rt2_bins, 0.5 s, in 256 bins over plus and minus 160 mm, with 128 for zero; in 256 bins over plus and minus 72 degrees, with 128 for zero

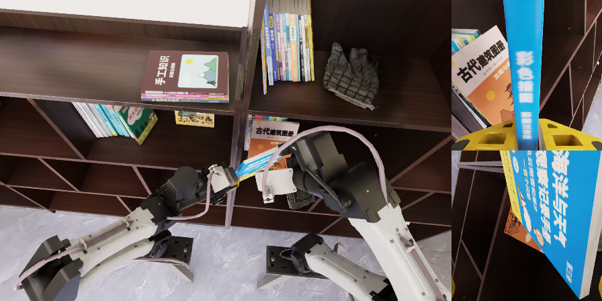R 161 -120 367, 51 25 -82, 77 29 57, 93. L 193 2 248, 56 -79 -24, -83 -52 -21, 10. Camera -138 11 950, 51 3 -86, 9 -100 2

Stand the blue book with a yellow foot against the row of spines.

0 128 128 128 128 128 128 1 146 124 129 140 104 119 255
